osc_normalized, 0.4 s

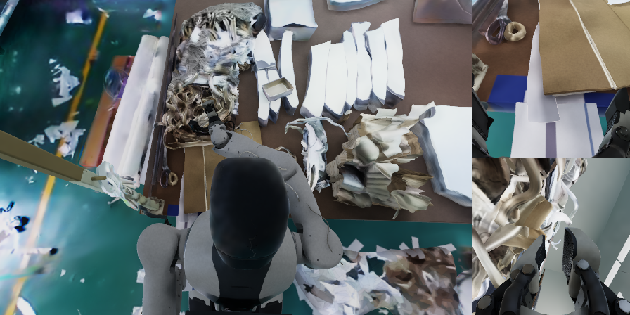R 646 173 171, 92 34 -21, 14 23 96, 18. L 99 264 71, 99 0 -17, 0 -100 1, 121. Camera 22 9 1166, 33 2 -94, 3 -100 -1

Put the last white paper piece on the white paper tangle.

[-0.119, -0.088, 0.070, 0.136, 0.167, -0.204, 0.70, 0.000, 0.000, 0.000, 0.000, 0.000, 0.000, -1.00]
